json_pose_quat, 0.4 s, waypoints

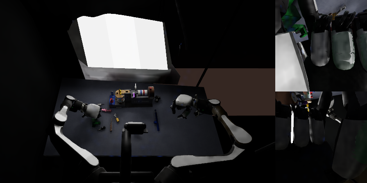R 350 -265 182, -50 56 -67, -76 -65 2, 23, tips 29 98 70, 32 50 73, 19 75 5, 35 73 -7, 50 72 -24. L 426 296 11, -27 2 -96, -9 -100 0, 16, tips 39 -98 65, 37 -56 67, 19 -76 8, 34 -73 -5, 46 -74 -24. Camera -130 -3 1137, 57 -1 -82, 0 -100 2
{"right": {"position": [0.350, -0.265, 0.182], "rotation": [0.163, -0.829, 0.382, 0.375], "gripper": 0.023, "thumb": [0.029, 0.098, 0.070], "index": [0.032, 0.050, 0.073], "middle": [0.019, 0.075, 0.005], "ring": [0.035, 0.073, -0.007], "little": [0.050, 0.072, -0.024]}, "left": {"position": [0.426, 0.296, 0.011], "rotation": [0.005, -0.989, 0.045, 0.137], "gripper": 0.016, "thumb": [0.039, -0.098, 0.065], "index": [0.037, -0.056, 0.067], "middle": [0.019, -0.076, 0.008], "ring": [0.034, -0.073, -0.005], "little": [0.046, -0.074, -0.024]}}

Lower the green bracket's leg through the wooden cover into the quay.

{"right": {"position": [0.343, -0.218, 0.212], "rotation": [0.263, -0.640, 0.551, 0.466], "gripper": 0.022, "thumb": [0.029, 0.098, 0.069], "index": [0.032, 0.051, 0.073]}, "left": {"position": [0.348, 0.251, 0.045], "rotation": [-0.136, -0.982, -0.040, 0.121], "gripper": 0.001, "thumb": [0.039, -0.099, 0.065]}}
